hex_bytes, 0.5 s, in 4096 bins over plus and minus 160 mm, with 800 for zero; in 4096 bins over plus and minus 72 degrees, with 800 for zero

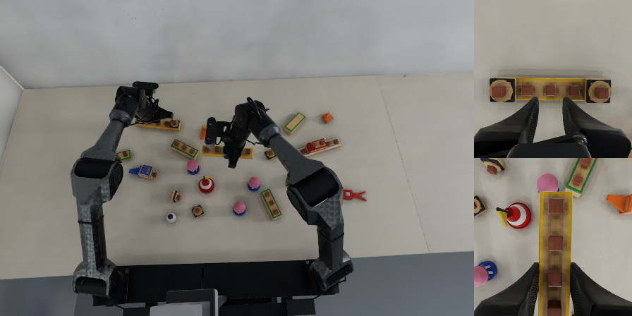R -22 874 403, -26 97 -2, 7 3 100, 31. L -285 941 558, 3 96 26, 99 1 -12, 26. Camera 1013, 1 92 40, 100 -1 0

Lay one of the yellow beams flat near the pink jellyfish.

7311E689F828800799FFF800800800800800800BF1
